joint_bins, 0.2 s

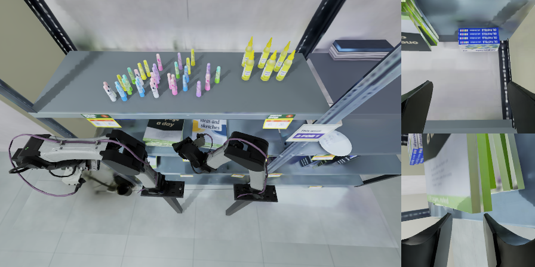R joints 70 109 40 42 32 85, 214 182 66, 76 53 -38, -10 -48 -87, 36. L joints 92 91 88 -86 29 -90, 106 510 238, 49 3 -87, -3 100 2, 87. Camera -194 42 859, 53 1 -85, 4 -100 1

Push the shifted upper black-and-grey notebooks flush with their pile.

124 129 128 129 124 126 107 128 128 128 128 128 128 255
